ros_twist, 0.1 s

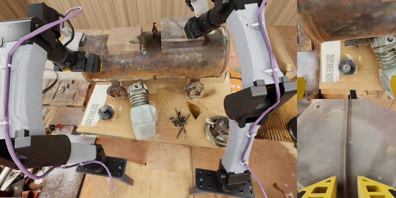R 470 -78 336, 56 44 -71, 61 -79 -1, 19. L 275 300 312, 49 1 -87, 4 -100 1, 93. Camera -90 -20 694, 54 14 -83, 14 -99 -7

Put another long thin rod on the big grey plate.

right_twist: {linear: {x: 0.000, y: 0.000, z: 0.000}, angular: {x: 0.00, y: 0.00, z: 0.00}}
right_gripper: {position: 0.019}
left_twist: {linear: {x: 0.000, y: 0.000, z: 0.000}, angular: {x: 0.00, y: 0.00, z: 0.00}}
left_gripper: {position: 0.093}
